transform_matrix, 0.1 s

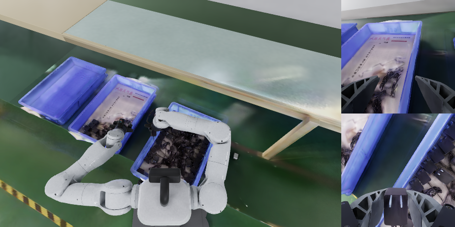R 439 92 186, 19 27 -94, 9 -96 -26, 32. L 488 291 201, 80 0 -60, -14 -97 -18, 58. Camera -118 -21 1251, 55 0 -84, 1 -100 1
right matrix: 0.978 0.089 0.191 0.439 0.034 -0.962 0.273 0.092 0.208 -0.260 -0.943 0.186; gripper: 0.032
left matrix: 0.580 -0.137 0.803 0.488 -0.227 -0.974 -0.003 0.291 0.783 -0.180 -0.596 0.201; gripper: 0.058

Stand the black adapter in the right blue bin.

right matrix: 0.972 0.205 0.118 0.386 0.177 -0.960 0.215 0.071 0.158 -0.188 -0.969 0.158; gripper: 0.019
left matrix: 0.652 -0.116 0.749 0.487 -0.143 -0.989 -0.029 0.336 0.744 -0.088 -0.662 0.202; gripper: 0.065
